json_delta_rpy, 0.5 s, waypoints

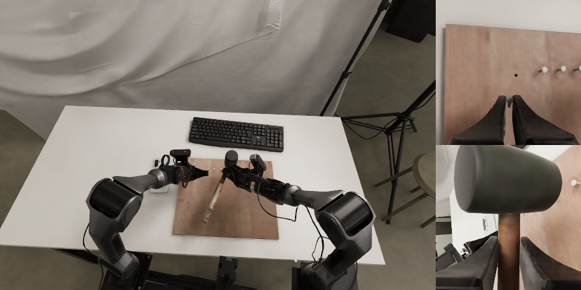R 325 -10 129, 54 67 -51, -17 -51 -84, 19. L 352 127 60, 48 -22 -85, -6 -97 22, 6. Camera -104 15 946, 56 2 -83, 5 -100 1

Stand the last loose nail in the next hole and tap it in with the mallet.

{"right": {"position": {"x": 0.0, "y": 0.1, "z": 0.1}, "grip": 0.00}, "left": {"position": {"x": 31.5, "y": -15.9, "z": 1.1}, "rotation": {"roll": 9.0, "pitch": -19.4, "yaw": -14.8}, "grip": 0.00}}
